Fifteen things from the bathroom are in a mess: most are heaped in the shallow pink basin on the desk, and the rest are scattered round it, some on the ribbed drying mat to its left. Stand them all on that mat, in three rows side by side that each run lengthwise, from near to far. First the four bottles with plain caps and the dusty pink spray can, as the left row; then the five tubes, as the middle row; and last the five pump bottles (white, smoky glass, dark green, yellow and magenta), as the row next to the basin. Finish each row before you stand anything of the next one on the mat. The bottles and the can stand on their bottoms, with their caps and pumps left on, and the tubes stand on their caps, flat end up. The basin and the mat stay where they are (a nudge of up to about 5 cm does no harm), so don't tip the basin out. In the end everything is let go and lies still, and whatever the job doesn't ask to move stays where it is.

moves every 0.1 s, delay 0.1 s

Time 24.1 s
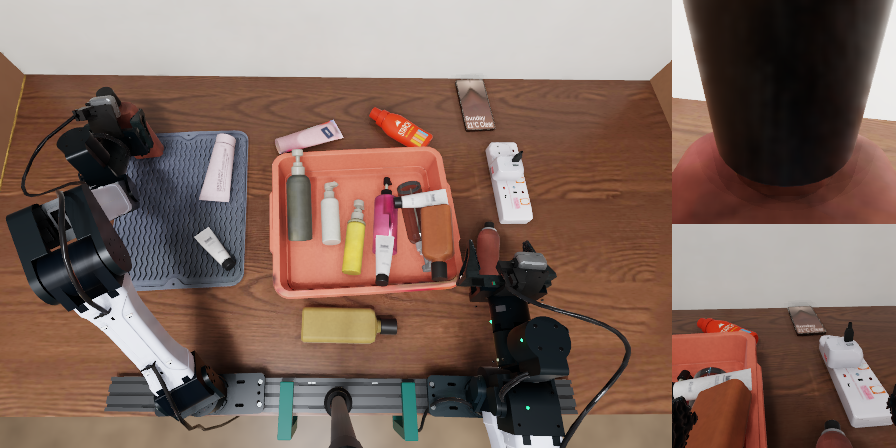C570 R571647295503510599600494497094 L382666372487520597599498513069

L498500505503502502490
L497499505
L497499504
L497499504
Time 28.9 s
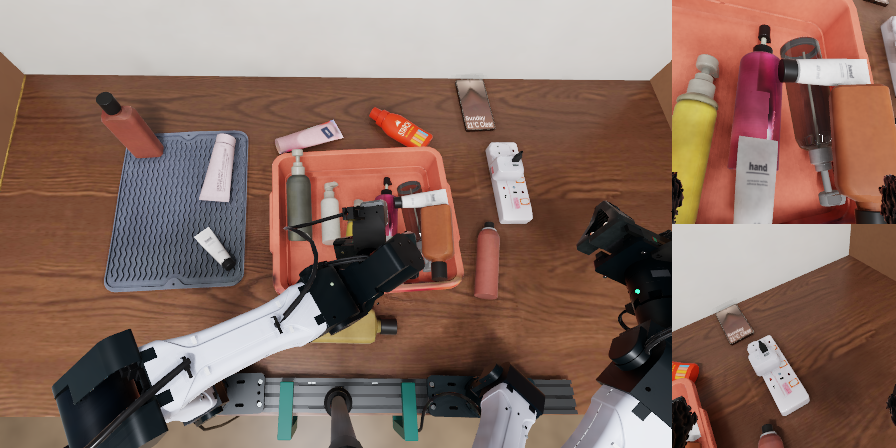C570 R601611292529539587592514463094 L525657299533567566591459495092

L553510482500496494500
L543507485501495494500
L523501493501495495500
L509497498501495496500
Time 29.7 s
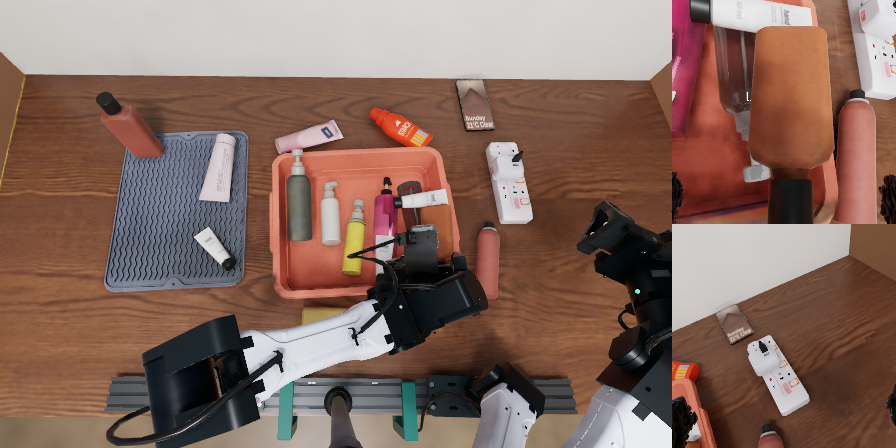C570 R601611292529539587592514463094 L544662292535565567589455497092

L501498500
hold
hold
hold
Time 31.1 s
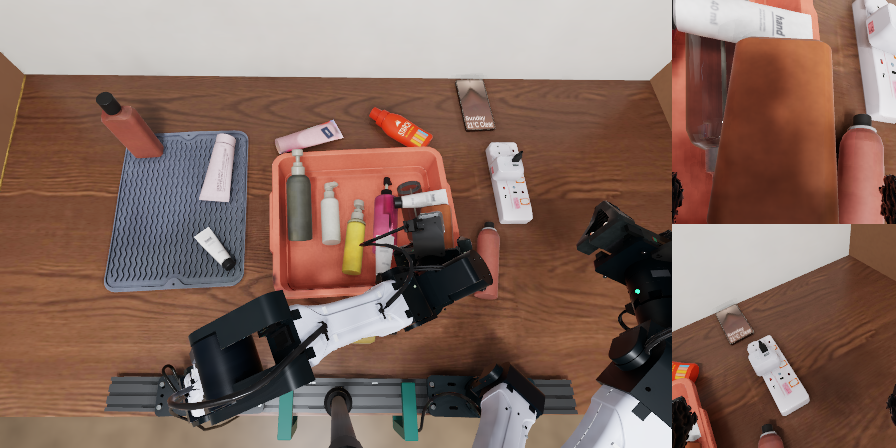C570 R601611292529539587592514463094 L551671303534564569588453500092

L504514511498504502500
L503511509499503502500
L501508506499503502500
L500506504499503502500
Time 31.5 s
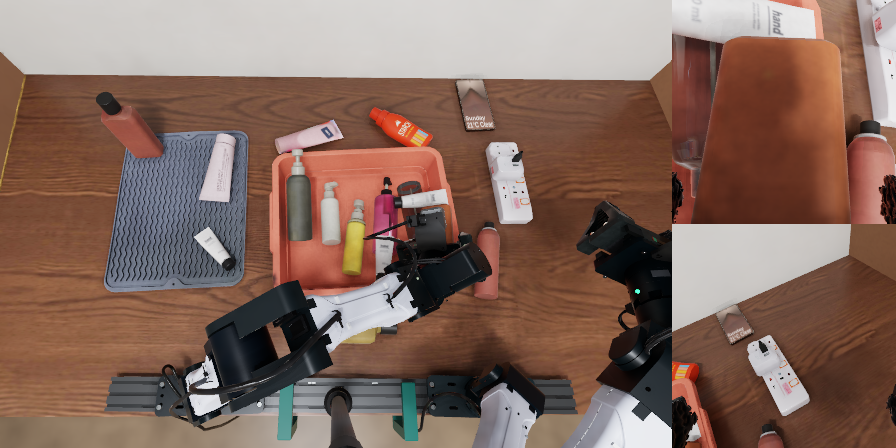C570 R601611292529539587592514463094 L553674306535564568588453500092

L499505503498502502500
L499505503498502501500
L498505503498502501500
L497507503498502502500
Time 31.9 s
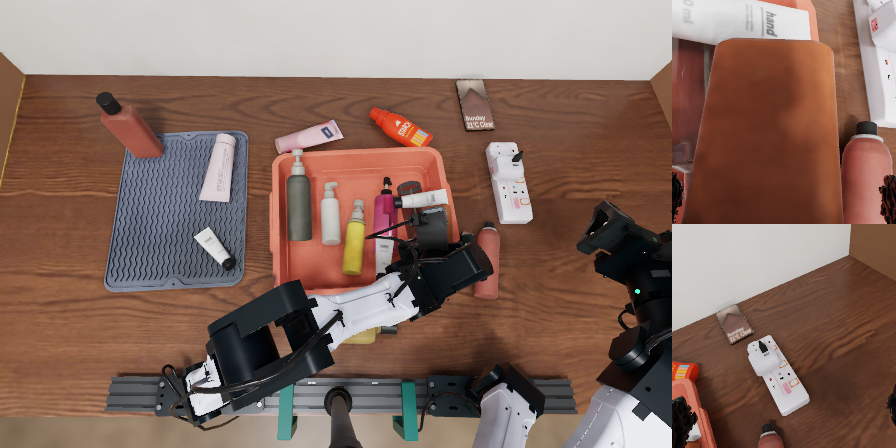C570 R601611292529539587592514463094 L553674306535564568588453499092

L497507502498502502500
L498506500
L499504499
L499502499
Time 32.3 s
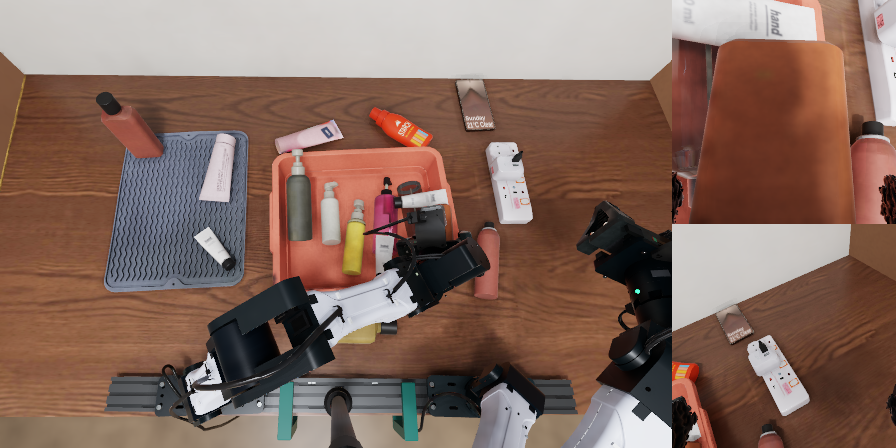C570 R601611292529539587592514463094 L553675307536565567588453498092

L498502499
L498502500
L498501500
L498501500
L498501500
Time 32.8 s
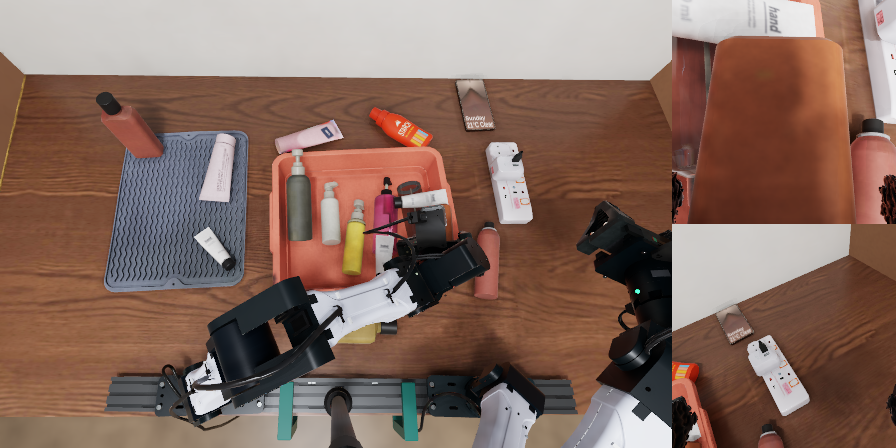C570 R601611292529539587592514463094 L553675307536566566589454498092

hold
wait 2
L499501499500500500460
L499501499500500500460
L499501499500500500460
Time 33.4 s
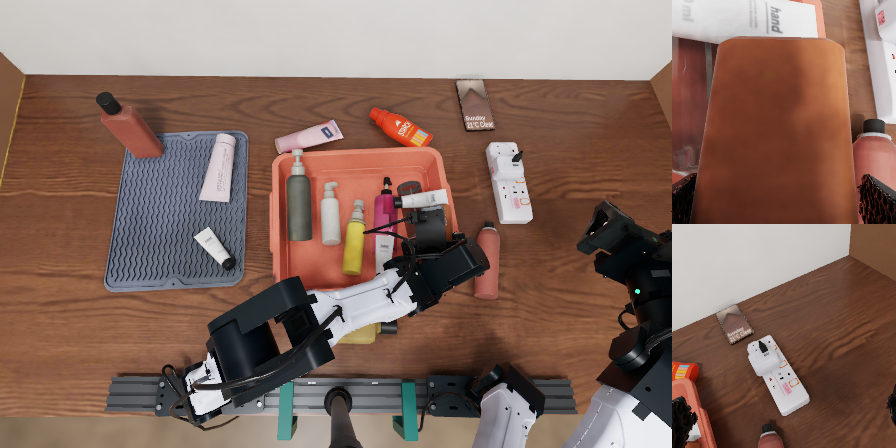C570 R601611292529539587592514463094 L553676307536566566589454498067

L500500499501500500460
L500500500501500500460
L500500499500500500460
L499487499
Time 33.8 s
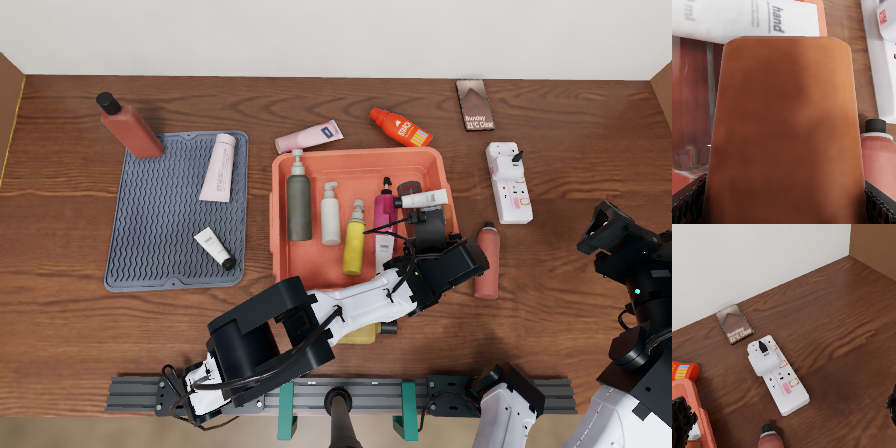C570 R601611292529539587592514463094 L553676307536566566589454498061

L499474499
L499457500
L501439501501499497490
L490435505500496492490
L481430509499493487490
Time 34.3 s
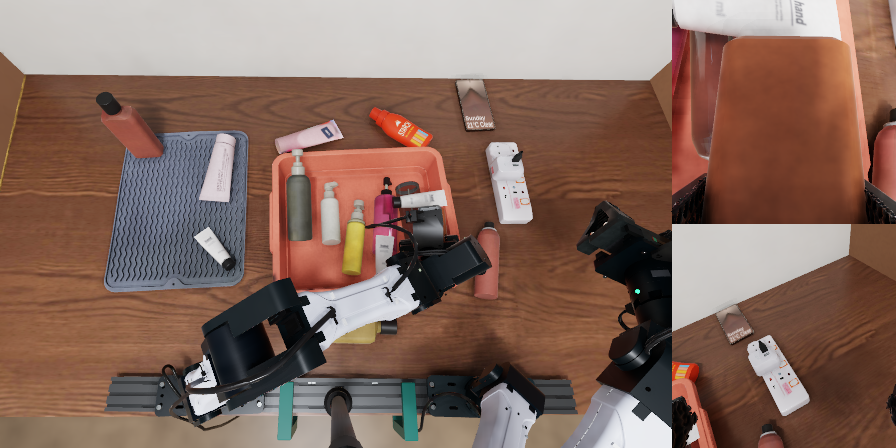C570 R601611292529539587592514463094 L548674305528573562593464500061

L460428513497487484490
L440435514493483484490
L428448512490479484490
L426458511488477483490
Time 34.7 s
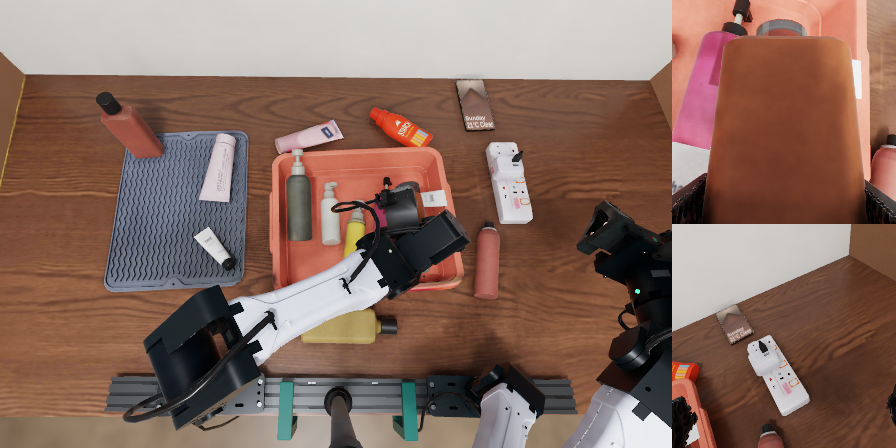C570 R601611292529539587592514463094 L532661307525576560590459515061

L427465510487475482490
L427468509486474481490
L428472510487471480490
L428476510487469479490
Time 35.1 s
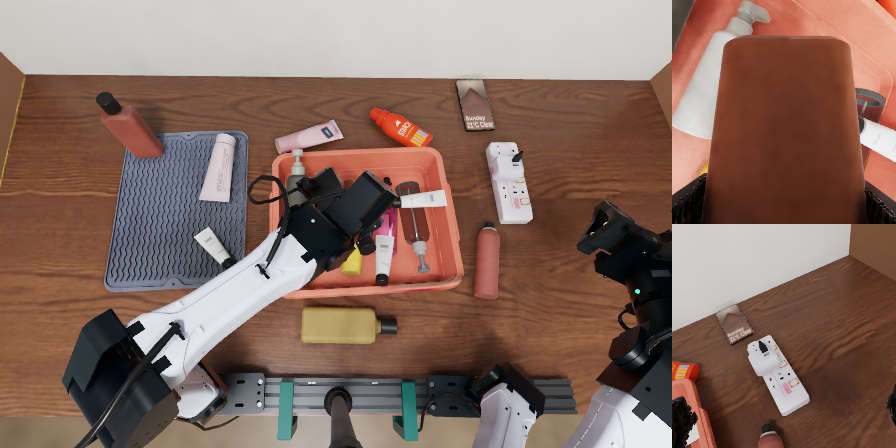C570 R601611292529539587592514463094 L503655311517584552577456546061

L429481510487466477490
L429485510488465476490
L430489511489463474490
L432492512490462473490
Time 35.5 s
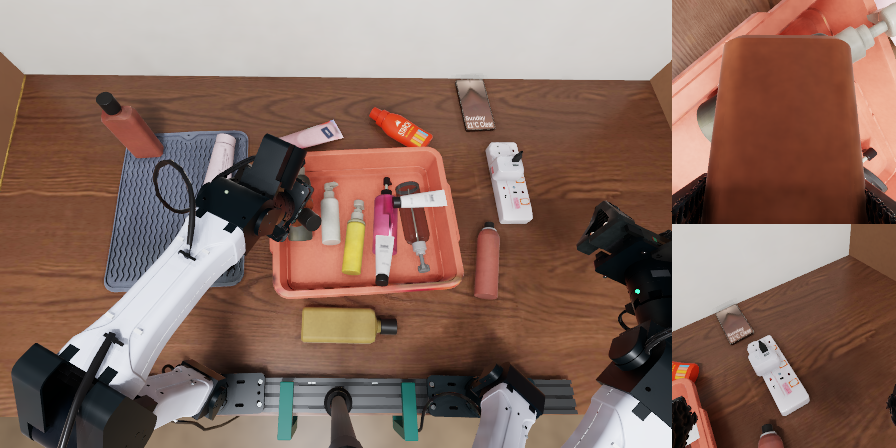C570 R601611292529539587592514463094 L474655315512589543543456579061

L433495513491461471490
L435499514492461470490
L436505516493462468490
L438509519494463466490
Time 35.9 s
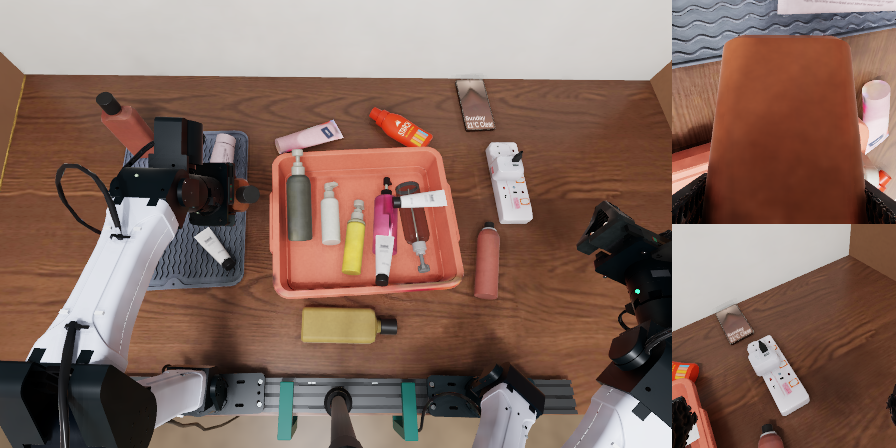C570 R601611292529539587592514463094 L446657319514590540492461591061

L439506525498465466490
L440500532502467467490
L440493541506471469490
L438488546509474471490
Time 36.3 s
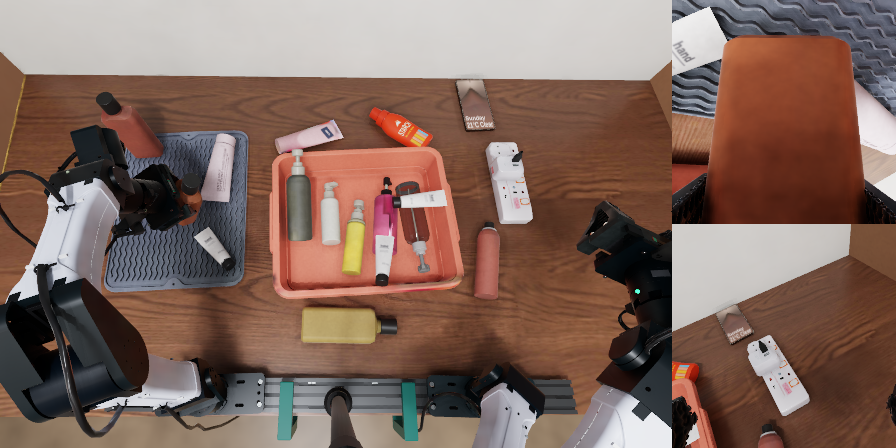C570 R601611292529539587592514463094 L421668322524589539445479581061

L438486551510479474490
L439486554510482476490
L446486553510487479490
L451486549510490481490
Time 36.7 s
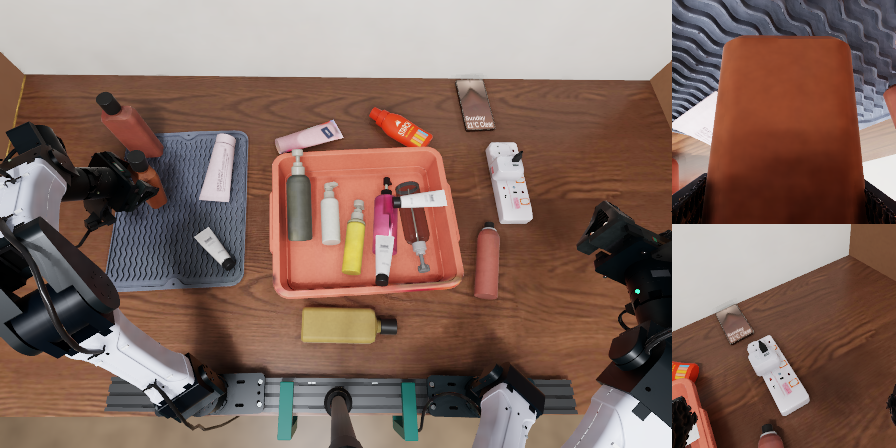C570 R601611292529539587592514463094 L396672334531581549423492563061

L467490538510493485490
L478493530510495489490
L493498520508498492490
L498500518508499494490
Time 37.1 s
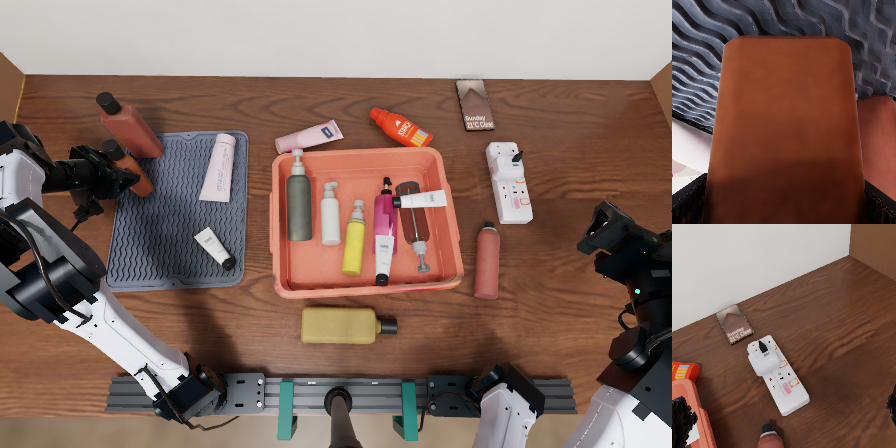C570 R601611292529539587592514463094 L384678343536576554417500556061

L500497514507500495490
L502501511506500495490
L503501509505500496490
L504501507503500496490
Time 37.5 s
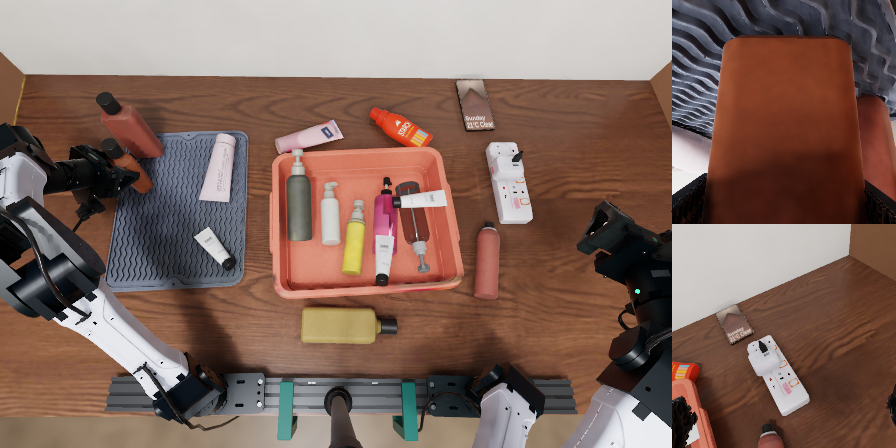C570 R601611292529539587592514463094 L383679345537573557416499555061

L505500506502500496490
L504500506502500497490
L504500506502500497490
L504500506502500497490
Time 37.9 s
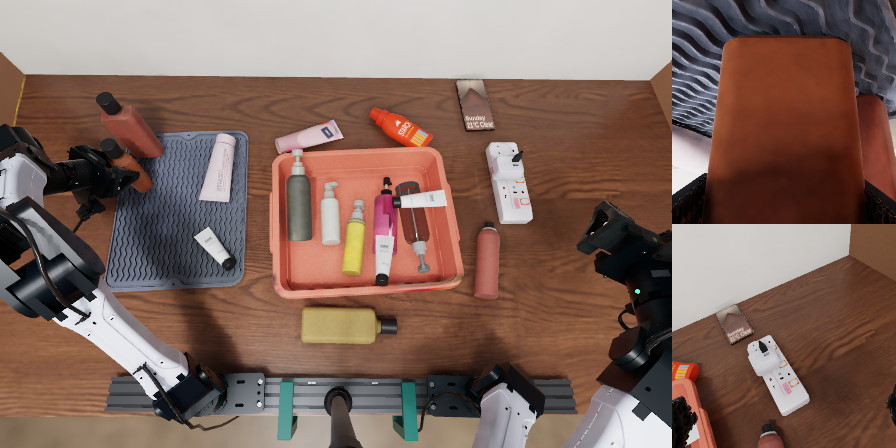C570 R601611292529539587592514463094 L382679345537572558416499555061

L504500505502500497490
L504500504501501497490
L504500503
L504500503
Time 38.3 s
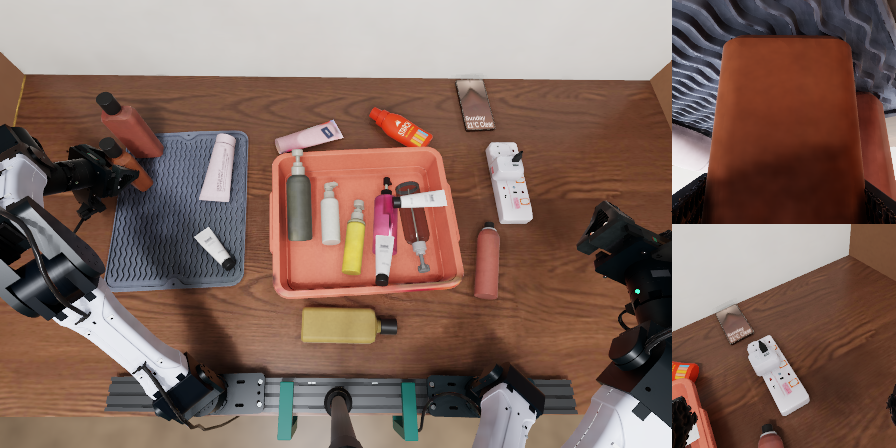C570 R601611292529539587592514463094 L382679346537571559416499554061

L504500503
L504500503
L504500503
L504500503
L504500502
L504500503
L503500501
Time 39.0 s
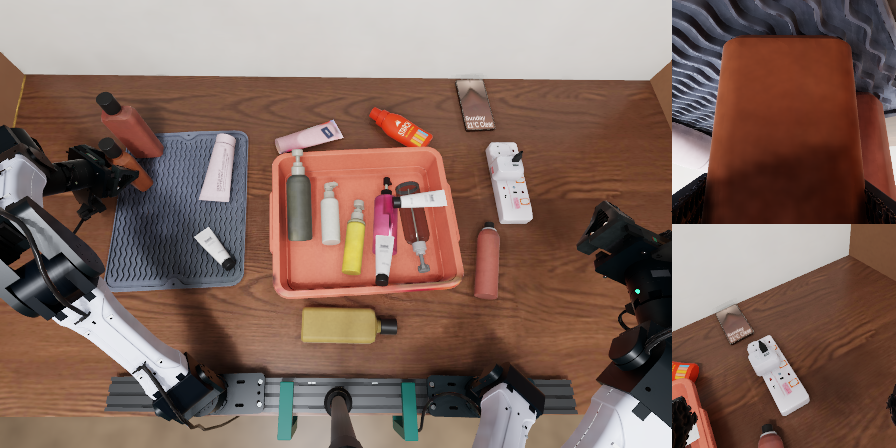C570 R601611292529539587592514463094 L382679346538571560416499554061

L501500499
hold
hold
L502500500500501500523
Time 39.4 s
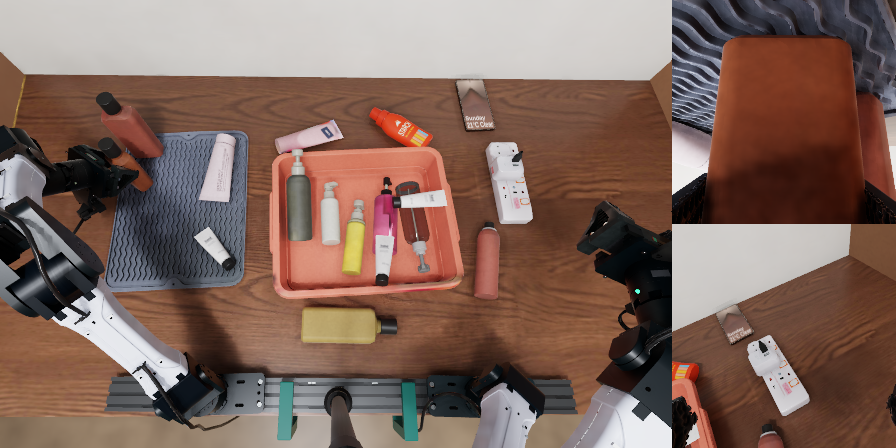C570 R601611292529539587592514463094 L382679346538571560416500554061

L502500500500501500523
L501500499500501500519
L497496499
L495493498501499503500
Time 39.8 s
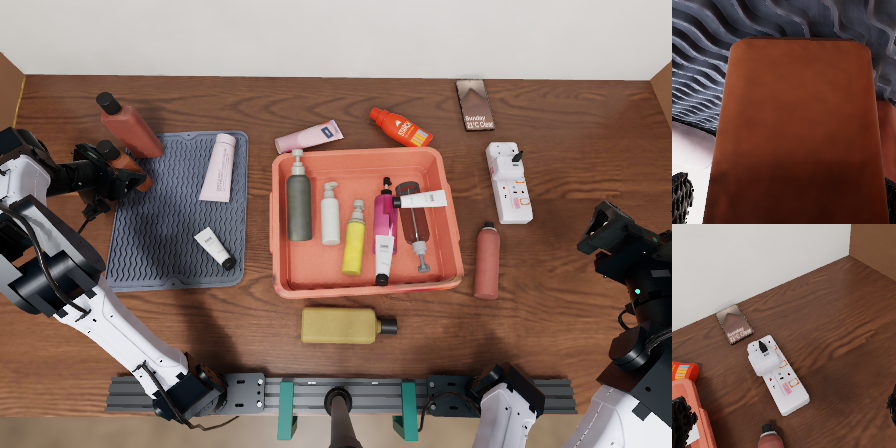C570 R601611292529539587592514463094 L384681346541570559417502555083

L494493499501499503500
L492487492
L488480486
L483472483501499503500
